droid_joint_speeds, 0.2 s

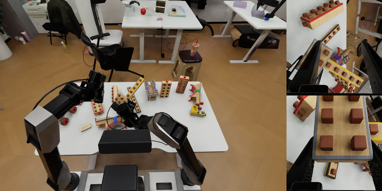R joints 54 124 -72 -23 -36 -26, 391 34 130, 90 25 -36, 43 -64 64, 64. L joints -30 110 -109 48 21 -108, 403 152 248, 71 5 -71, 71 -10 70, 56. Camera -86 -54 804, 62 -4 -78, -4 -100 1

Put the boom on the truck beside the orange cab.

[0.03, 0.09, -0.25, 0.16, 0.08, -0.23, 0.77, -0.12, 0.10, -0.15, -0.07, 0.03, 0.24, 0.40]
